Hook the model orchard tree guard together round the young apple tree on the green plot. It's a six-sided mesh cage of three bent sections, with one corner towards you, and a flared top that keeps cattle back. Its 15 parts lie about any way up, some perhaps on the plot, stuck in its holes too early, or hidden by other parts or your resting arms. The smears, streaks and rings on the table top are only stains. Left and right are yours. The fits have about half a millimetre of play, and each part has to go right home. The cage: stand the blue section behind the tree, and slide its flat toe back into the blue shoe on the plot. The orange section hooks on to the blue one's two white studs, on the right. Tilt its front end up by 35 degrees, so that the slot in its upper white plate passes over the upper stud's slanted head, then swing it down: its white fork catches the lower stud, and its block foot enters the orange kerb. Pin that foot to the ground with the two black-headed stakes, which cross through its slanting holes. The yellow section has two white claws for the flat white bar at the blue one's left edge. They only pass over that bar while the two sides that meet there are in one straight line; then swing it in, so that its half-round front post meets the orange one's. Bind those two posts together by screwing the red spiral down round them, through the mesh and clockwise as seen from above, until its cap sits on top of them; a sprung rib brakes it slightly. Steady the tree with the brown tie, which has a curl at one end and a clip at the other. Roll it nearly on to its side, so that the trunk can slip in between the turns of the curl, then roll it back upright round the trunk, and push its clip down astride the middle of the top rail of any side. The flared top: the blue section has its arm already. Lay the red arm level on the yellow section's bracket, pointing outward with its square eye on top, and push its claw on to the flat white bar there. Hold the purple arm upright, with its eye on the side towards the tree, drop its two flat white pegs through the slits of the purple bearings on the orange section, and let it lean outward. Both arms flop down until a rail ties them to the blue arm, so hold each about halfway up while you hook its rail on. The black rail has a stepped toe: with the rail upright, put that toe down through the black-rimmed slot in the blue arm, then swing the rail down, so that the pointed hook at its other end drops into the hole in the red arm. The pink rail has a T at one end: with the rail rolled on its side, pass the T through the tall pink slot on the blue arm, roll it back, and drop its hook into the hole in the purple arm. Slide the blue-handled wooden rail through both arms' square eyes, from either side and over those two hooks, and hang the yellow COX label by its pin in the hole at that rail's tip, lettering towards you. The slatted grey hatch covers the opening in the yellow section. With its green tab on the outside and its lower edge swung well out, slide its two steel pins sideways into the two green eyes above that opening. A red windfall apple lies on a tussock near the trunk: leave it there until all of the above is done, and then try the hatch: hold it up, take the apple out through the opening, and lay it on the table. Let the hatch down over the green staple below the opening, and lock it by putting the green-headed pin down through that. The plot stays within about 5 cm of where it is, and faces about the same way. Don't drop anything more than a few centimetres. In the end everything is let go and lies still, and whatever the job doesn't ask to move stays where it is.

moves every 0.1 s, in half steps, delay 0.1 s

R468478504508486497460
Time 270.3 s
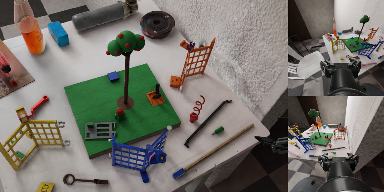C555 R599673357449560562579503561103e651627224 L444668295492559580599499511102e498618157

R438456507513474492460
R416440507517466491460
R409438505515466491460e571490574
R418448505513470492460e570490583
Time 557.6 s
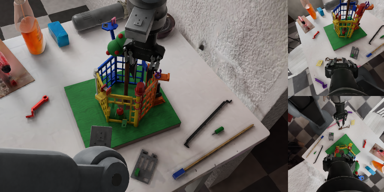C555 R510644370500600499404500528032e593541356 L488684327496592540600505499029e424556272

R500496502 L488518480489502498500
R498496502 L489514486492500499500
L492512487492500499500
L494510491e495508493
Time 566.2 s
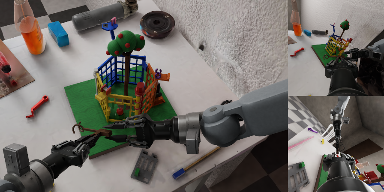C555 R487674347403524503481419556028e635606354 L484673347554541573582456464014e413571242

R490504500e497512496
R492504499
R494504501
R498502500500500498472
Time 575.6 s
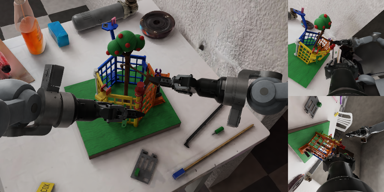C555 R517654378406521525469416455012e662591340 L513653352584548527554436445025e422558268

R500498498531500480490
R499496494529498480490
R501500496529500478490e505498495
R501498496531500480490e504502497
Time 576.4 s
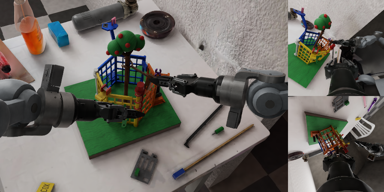C555 R517654379415536539448458426012e661588341 L513653352584548527554436445025e422558268

R499500492529498478490
R496500491529498480490
R497502492529500480490
R499502492527500479490
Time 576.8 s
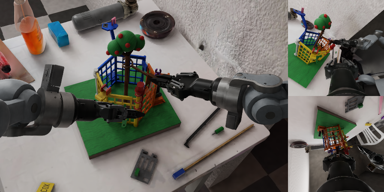C555 R518654380421539548443485419012e658587343 L513653352584548527554436445025e422558268

R499502492527498479490e484510513
R497500492516498489490e493512505
R498502490
R501502494
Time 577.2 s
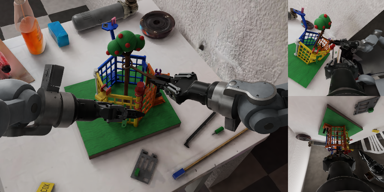C555 R517654379425540552443500418012e656588345 L513653352584548527554436445025e422558268

R501502496
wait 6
R496502499498504500490
R493504497498508502490
R493502493
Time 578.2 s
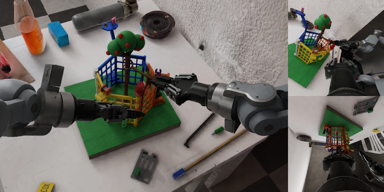C555 R517655378426539555440499420012e655589346 L513653352584548527554436445025e422558268

R497502494
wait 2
R498504500
R498508500
R500514500
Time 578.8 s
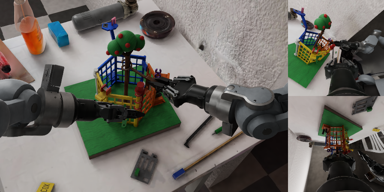C555 R516655378426539554440498420012e654590347 L513653352584548527554436445025e422558268

R502516502
R502516502
R500516502
R500516500
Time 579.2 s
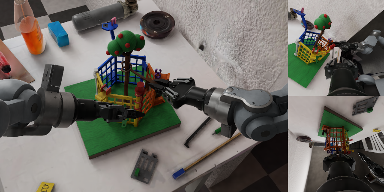C555 R517658378426539555440498420012e653591347 L513653352584548527554436445025e422558268

R500516502
R500512502
R500506502
hold
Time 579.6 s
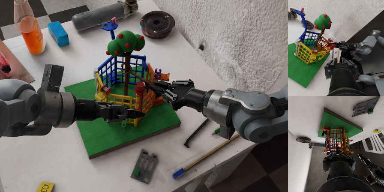C555 R516659378426539555440498420012e653592347 L513653352584548527554436445025e422558268

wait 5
R502504500500500500514
R502504500500500500512
R502502500500500498511
R500500500
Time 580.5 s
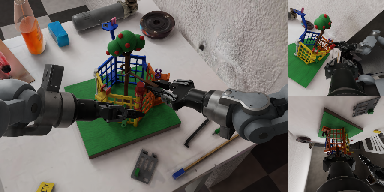C555 R517660378426539555440499420023e653592347 L513653352584548527554436445025e422558268

hold
hold
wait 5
R509494492 L472508503500498502500
R520490486 L443516509499496504500
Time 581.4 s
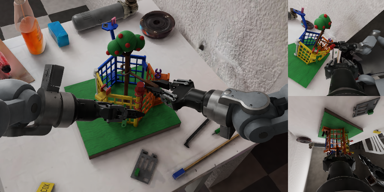C555 R518659377426540555440499420023e654591346 L510654352583548527555436445025e422558267

R527488483 L423522514499492504500
R527490481 L424522516499492506500
R525490479 L423524514499492506500
R527490479 L426522516499492504500
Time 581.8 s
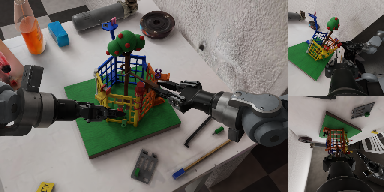C555 R523656374426539555440499420023e658589343 L495658355580551531559438449025e421560265

R516494487 L428530519499492506500
R505500493 L431534523499492508500e493522495
R502502498 L433534525501492508500e493524497
L434534528503490508500
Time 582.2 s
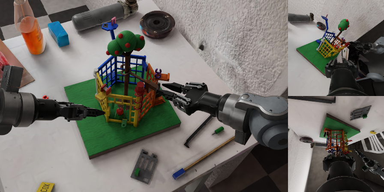C555 R524656373426540555440499420023e660589341 L482665359576555535565441452025e420562266

L436536530502492512500
L436538530502494512500
L436538530505494513500
L433540525505494515500
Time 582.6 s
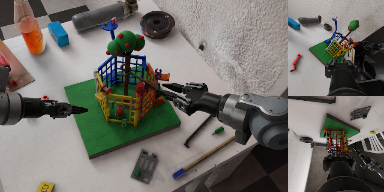C555 R524656373426540555440499420023e661589341 L470672365569560540572448453025e420565268

L435538524505496515500
L435540520505498515500
L434540516505498517500
L434540516505498517500
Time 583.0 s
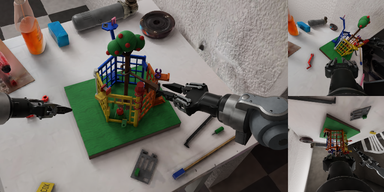C555 R524656373426540555440499420023e661589341 L458680369562566543577458453025e421568271

L434538516506500519500
L432540517506500521500
L432538517506500521500e501520506
L432536519506500521500e502520510
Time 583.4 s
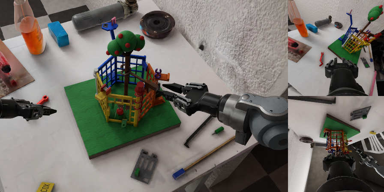C555 R524656373426540555440499420023e661589341 L447687372554572545582470451025e422570273

L431528525506500521500
L436524526506502521500
L456516516505502513500
L463516511502500512500
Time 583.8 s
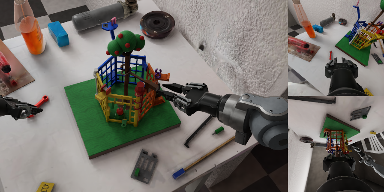C555 R524656373426540555440499420023e661589341 L435691376545576547584482449025e423573276

L466516512502500512500
L468512514502502510500
L471512509502502510500
L475508507501500508500
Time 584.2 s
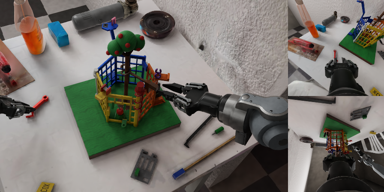C555 R524656373426540555440499420023e661589341 L430694378540578548585489448025e424575278

L483508505501500506500
L485508505
L487506505501500504500
L487504505501500506500
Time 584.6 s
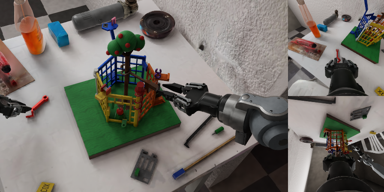C555 R524656373426540555440499420023e661589341 L427695379538579548585491448025e425576279

L487504505
L489502504503502504500
L492502501e506496511
L498504498e506494511
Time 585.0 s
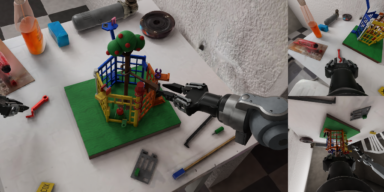C555 R524656373426540555440499420023e661589341 L425696380536579549585494448025e426576280

hold
hold
L498496502
L498496502
hold
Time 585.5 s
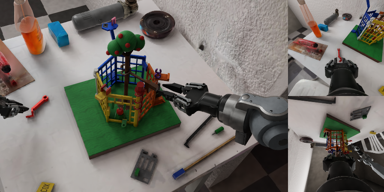C555 R524656373426540555440499420023e661589341 L425696380536580549585494447025e426576281

hold
hold
L508518513498498498500
L514530522
L515532516
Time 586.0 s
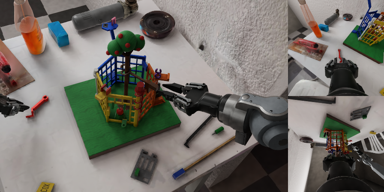C555 R524656373426540555440499420023e661589341 L427698383536580548585493448025e427577283

L506524511
L506522513
L510520512500500498500
L505516507
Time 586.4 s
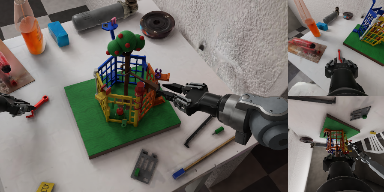C555 R524656373426540555440499420023e661589341 L429703385537580548585493448025e430582287

L501514506
L503512508e513506518
L505512505e516504519
L502514502
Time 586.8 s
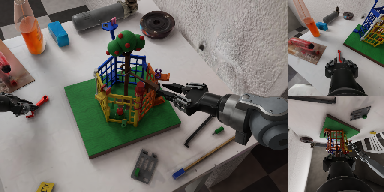C555 R524656373426540555440499420023e661589341 L430705387537579549585492448025e432584289

L498510500
L502510500
L502508500
L502506500498498500474
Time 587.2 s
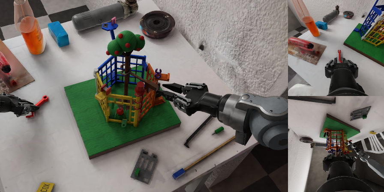C555 R524656373426540555440499420023e661589341 L429706387537580548585493448025e433585290

L502504500498498500474
L502502500500500500484
L502502500500500500493
L500502500500500500493
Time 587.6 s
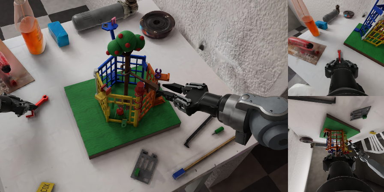C555 R524656373426540555440499420023e661588341 L430706387536580548585493448008e433584290

L500502498500500500493
hold
hold
L502504498
L502504498
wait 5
R481472508498490490500 L500472498
R460444514494480481500 L500442498
R446406528501476482500 L485410484508500499493
R446406526500476480500 L479404461516500497493
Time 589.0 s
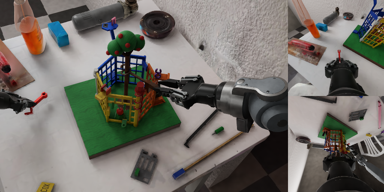C555 R518649373426551543450501413023e659583343 L429696387537578550585494448008e430577286

R453428521501482482500 L475424444516498497493
R458442514501484486500e466476527 L489440451514500497493
R464460505499484486500e466480525 L492444457514502497493
R476468511501492492500 L491464473508502499493
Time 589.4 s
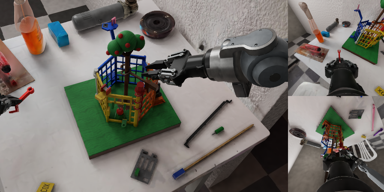C555 R511639374428562532463505407023e653576348 L424682377537572559585499447008e423565272

R472472505501492492500 L489464472508500499493
R465472496497488486500 L488450466512502500493
R457460496499486486500 L474440458516500499493
R470468502501492492500 L489462474510500498493e484492446
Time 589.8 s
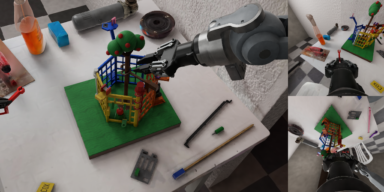C555 R505635373432569525471506405023e645570352 L420673370538567564585503447008e419561261

R465476500498490490500e452448517 L489462474508502499493e485496444
R454480494495488487500e433432521 L488448470512504500493
R445470500499486484500 L477436464516502499493
R466480502500492490500 L489462474510500498493
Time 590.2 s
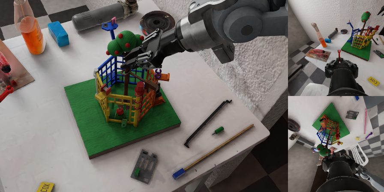C555 R497631371436575517480506402023e634561356 L417664363539562568584507446008e416560249

R456492504497494492500 L483468477514502499493
R440508495494492489500e415448512 L478460471521506502493
R430506497494492489500e402440508 L467462465521504504493
R436512506497494492500 L471468473521506506493
